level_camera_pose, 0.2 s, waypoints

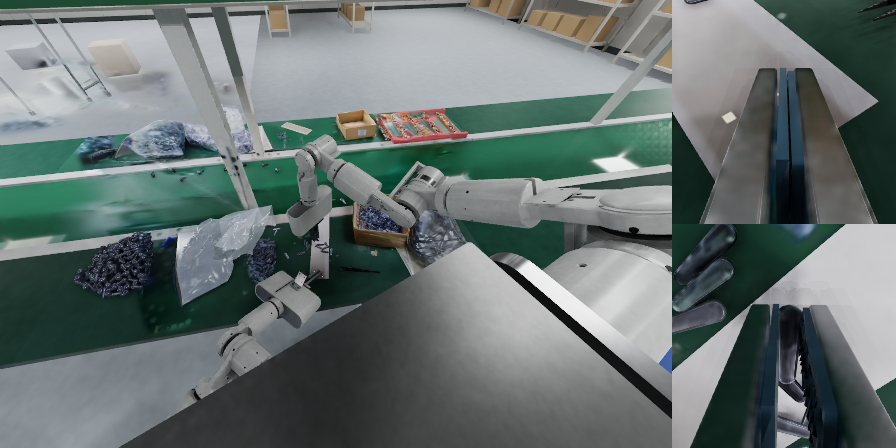R -78 661 478, 0 100 0, 64 0 77, 6. L -63 675 336, 51 47 72, 81 1 -58, 0. Base. Head -28 52. Camera 689, 0 78 63, 100 0 0
R481665369500600500564500577006 L484669334551547572581501442000 B500500500 E500500

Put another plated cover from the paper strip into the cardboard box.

R480661370500600501564500577001
